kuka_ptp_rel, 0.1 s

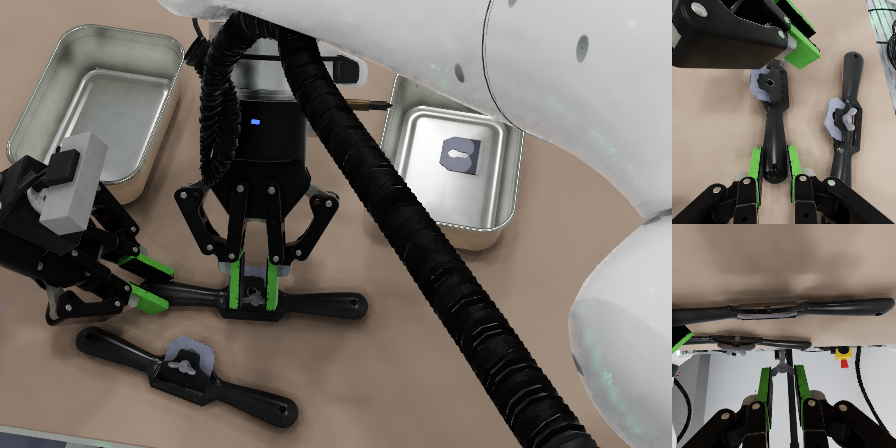R joints 47 36 -6 -83 29 81 34, 331 46 67, -71 -2 -70, 3 -100 -1, 24. L joints -96 -58 97 -162 46 166 50, 352 145 17, 2 -70 -71, -100 -3 0, 26. Camera -35 -59 752, 54 5 -84, 10 -99 0

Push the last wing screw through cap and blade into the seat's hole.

R: PTP_REL {A1 -0.39, A2 1.55, A3 0.26, A4 1.46, A5 0.31, A6 -0.45, A7 -0.11}
R: GRIP(7.5)
L: GRIP(7.8)
